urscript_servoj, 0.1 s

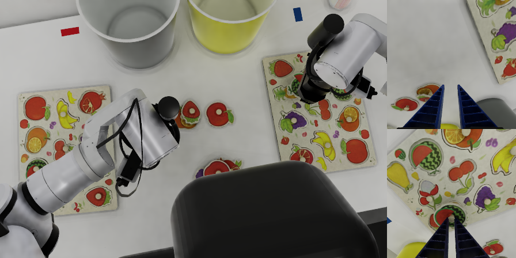R joints -40 -60 42 -98 -61 76 72, 376 -279 63, 7 -2 -100, -85 53 -7, 12. L joints -44 31 -51 -107 36 96 -121, 343 83 64, 16 4 -99, 58 80 13, 25. Camera 104 31 1112, 21 -4 -98, -20 -98 0
servoj([-0.6917, -1.0395, 0.7361, -1.7062, -1.0589, 1.3290, 1.2513]) # right
rq_move(226) # right
servoj([-0.7648, 0.5429, -0.8836, -1.8663, 0.6238, 1.6708, -2.1032]) # left
rq_move(193) # left

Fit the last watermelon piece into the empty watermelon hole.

servoj([-0.6387, -1.0961, 0.7093, -1.7069, -1.0707, 1.2881, 1.2438]) # right
rq_move(255) # right
servoj([-0.8433, 0.4723, -0.9361, -1.7827, 0.6426, 1.6475, -2.0730]) # left
